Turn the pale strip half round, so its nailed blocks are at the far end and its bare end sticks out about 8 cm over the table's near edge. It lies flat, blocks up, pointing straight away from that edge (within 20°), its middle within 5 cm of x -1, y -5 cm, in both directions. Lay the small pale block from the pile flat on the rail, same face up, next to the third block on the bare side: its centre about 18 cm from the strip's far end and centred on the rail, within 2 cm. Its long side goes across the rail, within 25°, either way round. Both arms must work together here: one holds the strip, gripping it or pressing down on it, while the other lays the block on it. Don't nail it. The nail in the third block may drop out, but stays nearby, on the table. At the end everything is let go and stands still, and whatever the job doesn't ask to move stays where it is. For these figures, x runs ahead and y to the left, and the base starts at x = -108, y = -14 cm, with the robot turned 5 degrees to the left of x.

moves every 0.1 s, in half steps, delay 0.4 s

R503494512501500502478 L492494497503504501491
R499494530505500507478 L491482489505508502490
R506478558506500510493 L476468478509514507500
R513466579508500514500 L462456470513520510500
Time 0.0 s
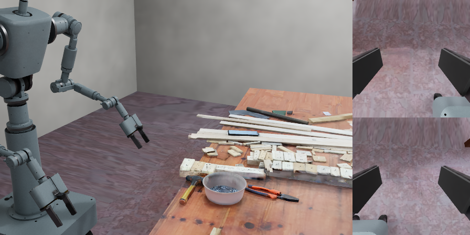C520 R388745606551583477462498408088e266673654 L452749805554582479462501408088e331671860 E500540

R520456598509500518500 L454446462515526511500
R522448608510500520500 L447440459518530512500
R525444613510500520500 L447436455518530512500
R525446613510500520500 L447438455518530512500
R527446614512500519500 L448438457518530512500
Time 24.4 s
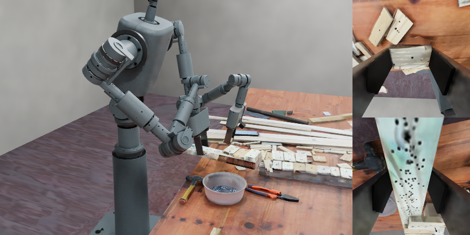C520 R529694657519598490548500588046e493659592 L563698702480598509461500408056e527665750 E500540

R494544502 L470498427
R498538499 L465500418
R499534496 L464500416e515480463
R499530498e463516510 L464504415e523478469
R498524499e461516517 L467508418
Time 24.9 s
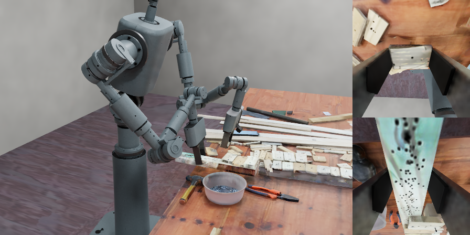C520 R528706658519598492539500592046e482665591 L557698688480598509461500408056e528663743 E500540

R494520502 L468510422
R498514501 L470514427e511478466
R499508498 L474514443e519480478
R499504498e480506512 L484512457
Re476508517 L488508472
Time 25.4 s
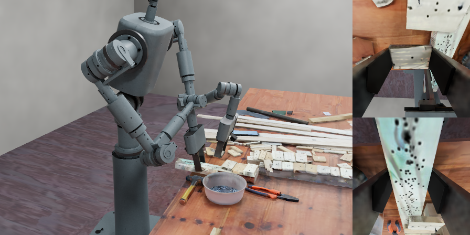C520 R528714658519598492539500592046e476668592 L548700666480598509461500408056e529658731 E500540

R497502503 L491504484
L495502491e518494503
Le519494507
L504500501
hold
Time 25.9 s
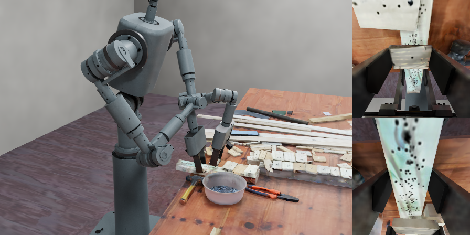C520 R529715658520598491538500592046e473669593 L542703653480598509460500408056e531653724 E500540

hold
hold
hold
L502510499
L504520499
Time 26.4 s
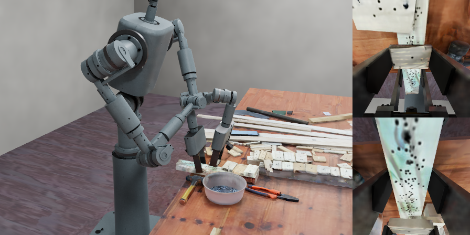C520 R528715658520598492538500592046e472669594 L542703652480598509460500408056e532653724 E500540

L504522501
L504522499
L502518499e515498510
L502514501e518498512
L503508503
L500506500
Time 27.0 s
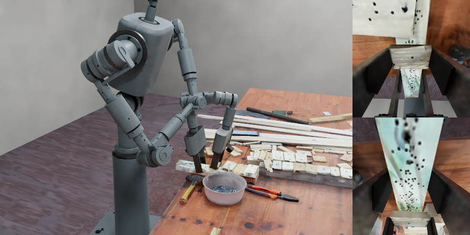C520 R528715658520598492538500592046e472669594 L543707652480598508461500408056e533653725 E500540

hold
hold
hold
hold
L500502500500500500517
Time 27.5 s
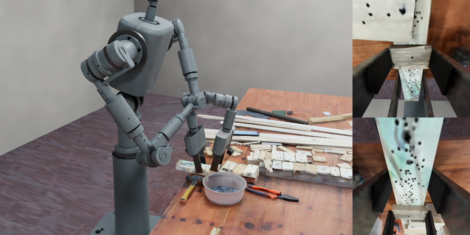C520 R528715658520598492538500592046e472669594 L543709651480598508460500408056e535652726 E500540

L501502502500500500517
L501500502500500500505
hold
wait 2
L500490500
L500478500
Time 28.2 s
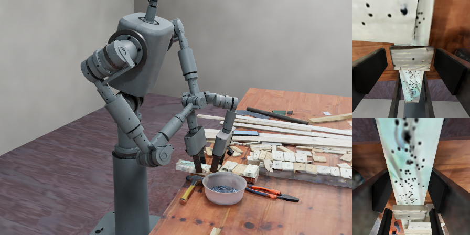C520 R528715658520598491538500592046e472669594 L544710652480598508461500408072e535652726 E500540

L502456501
L504438505
L517432524
L531434543
L530454540e539492529
L523472529e537492527
L515486517
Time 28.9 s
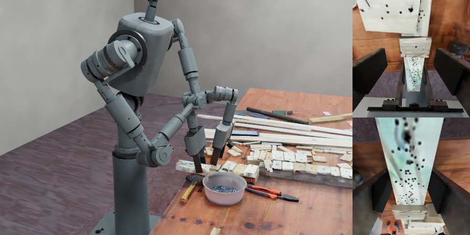C520 R528715658520598492538500592046e472669594 L544699654480598509460501408072e536651726 E500540

L503498503
hold
hold
R500500500500500500523
R500500500500500500523
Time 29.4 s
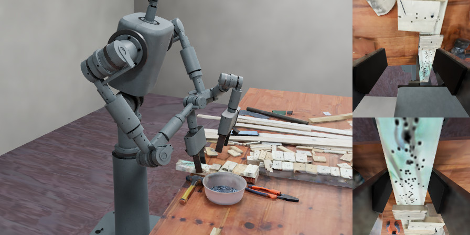C520 R528715658520598492538500592046e472669594 L550690662481598509460501408072e543649730 E500540

R500500500500500500515
hold
hold
hold
R498488501
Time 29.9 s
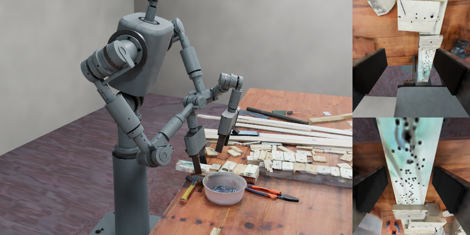C520 R528715658520598492538500592068e472669594 L550690662481598509460501408072e543649730 E500540

R494476502
R491452505
R487432506
R488426510
R490426509
R494448508
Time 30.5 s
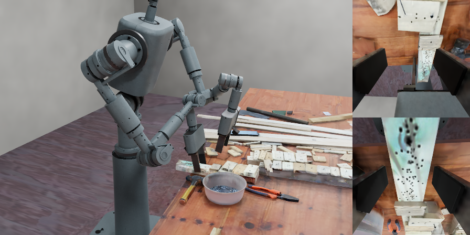C520 R527711658519598491538501592068e473668595 L550690662481598509460501408072e543649730 E500540

R497468505
R497484503
R501496502
hold
hold
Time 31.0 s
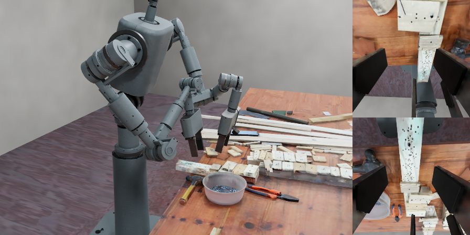C520 R524695660519598492538500593068e478666600 L550690662481598509460501408072e543649730 E500540

hold
hold
hold
hold
hold
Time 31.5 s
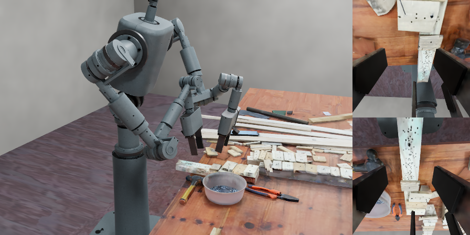C520 R524693660519598492538500593068e479665601 L550690662481598509460501408072e543649730 E500540

hold
hold
hold
hold
hold
